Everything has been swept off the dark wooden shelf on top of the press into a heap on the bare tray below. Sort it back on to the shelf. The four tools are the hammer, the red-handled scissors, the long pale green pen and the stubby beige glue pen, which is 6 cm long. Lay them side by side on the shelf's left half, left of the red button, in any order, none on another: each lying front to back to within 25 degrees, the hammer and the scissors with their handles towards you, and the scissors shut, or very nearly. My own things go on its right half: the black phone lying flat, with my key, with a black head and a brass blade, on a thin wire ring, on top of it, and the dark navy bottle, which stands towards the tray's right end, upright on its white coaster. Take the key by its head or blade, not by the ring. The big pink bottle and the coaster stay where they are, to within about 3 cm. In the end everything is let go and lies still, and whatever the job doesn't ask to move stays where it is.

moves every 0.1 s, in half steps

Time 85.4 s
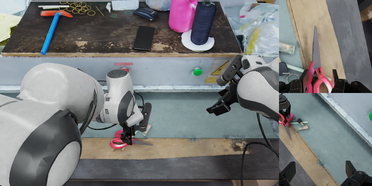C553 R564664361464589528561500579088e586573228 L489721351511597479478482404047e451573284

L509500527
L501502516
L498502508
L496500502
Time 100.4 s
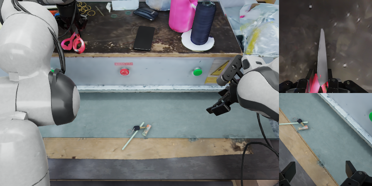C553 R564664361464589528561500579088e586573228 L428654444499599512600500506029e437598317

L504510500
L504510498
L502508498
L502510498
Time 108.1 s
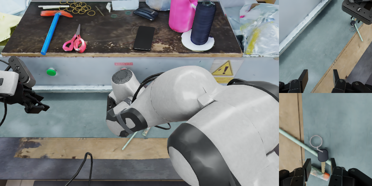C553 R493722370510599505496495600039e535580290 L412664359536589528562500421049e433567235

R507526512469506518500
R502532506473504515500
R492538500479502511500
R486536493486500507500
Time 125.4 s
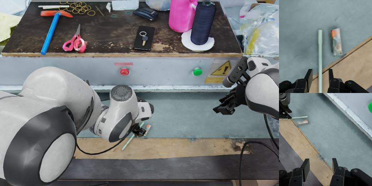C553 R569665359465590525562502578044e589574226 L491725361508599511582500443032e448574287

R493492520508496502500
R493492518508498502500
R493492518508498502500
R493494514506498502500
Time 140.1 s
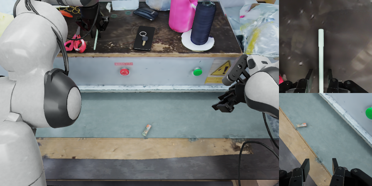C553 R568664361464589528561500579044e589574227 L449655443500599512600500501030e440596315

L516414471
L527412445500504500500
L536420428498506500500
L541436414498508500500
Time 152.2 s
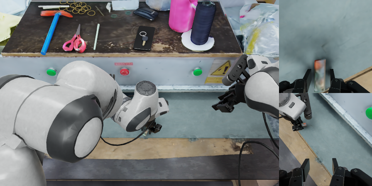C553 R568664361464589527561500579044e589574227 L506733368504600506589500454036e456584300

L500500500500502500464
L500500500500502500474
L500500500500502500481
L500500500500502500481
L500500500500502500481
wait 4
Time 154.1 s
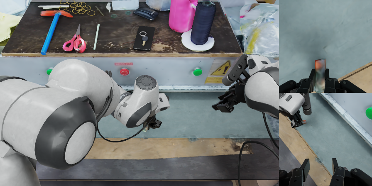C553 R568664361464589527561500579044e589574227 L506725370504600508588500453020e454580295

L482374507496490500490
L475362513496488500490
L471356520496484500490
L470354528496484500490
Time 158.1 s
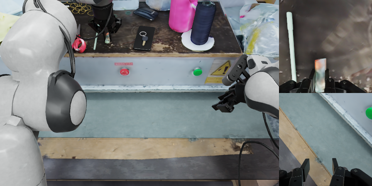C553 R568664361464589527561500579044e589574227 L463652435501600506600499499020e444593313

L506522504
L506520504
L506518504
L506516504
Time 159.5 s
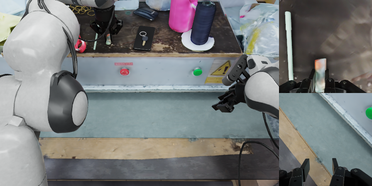C553 R568664361464589527561500579044e589574227 L464654436500600507600500501020e444593312

L502504500498500498520
L502504500498500498520
L502504500498500498520
L502498502500500498511
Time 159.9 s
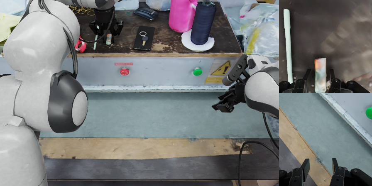C553 R568664361464589527561500579044e589574227 L464656435499600507600500501037e444593312

L502478502
L502464502
L502436494
L501414484
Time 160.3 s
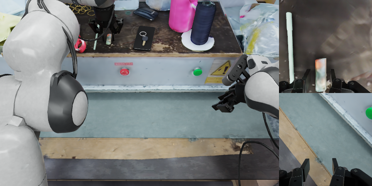C553 R568664361464589527561500579044e589574227 L464652436500600508600500502039e444592312

L503394454
L502380430
L503380402
L502386382
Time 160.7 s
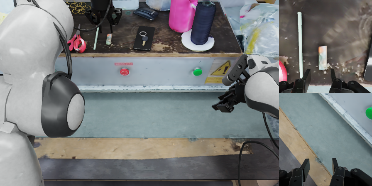C553 R568664361464589527561500579044e589574227 L464637430500600509600500502039e444587306

L503408374
L501428372
L500454396494500498500
L498474420494500498500
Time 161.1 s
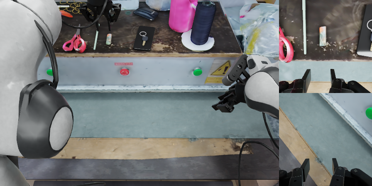C553 R568664361464589527561500579044e589574227 L464626416499600509600501501039e443578294

L497486442494500498500
L498492456
L500490464
L500488468
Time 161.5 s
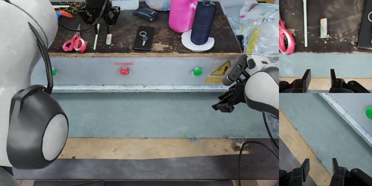C553 R568664361464589527561500579044e589574227 L464626412499600508600501501039e443575290

L501486474
L501486478
L501486482
L501488484
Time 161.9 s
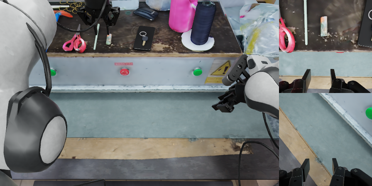C553 R568664361464589527561500579044e589574227 L464625410499600507600501501039e443574289

L503488484
L501490486
L501492488
L502496492
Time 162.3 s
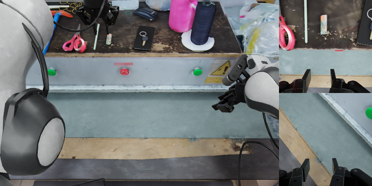C553 R568664361464589528561500579044e589574227 L464624409500600507600500502039e443574288

L502498496
hold
hold
hold
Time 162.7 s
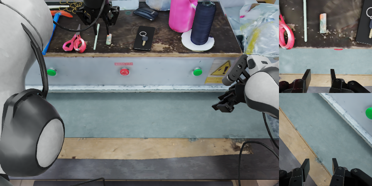C553 R568664361464589528561500579044e589574227 L464624408500600507600500502039e443574287

hold
hold
hold
hold
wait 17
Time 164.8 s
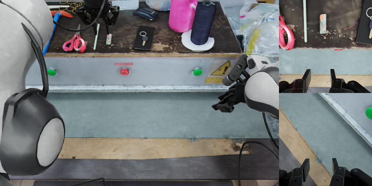C553 R568664361464589528561500579044e589574227 L464624409500600507600499501039e443574288

hold
hold
hold
hold
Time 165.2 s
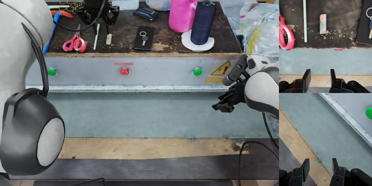C553 R568664361464589528561500579044e589574227 L464624409500600507600499501039e443574288

done
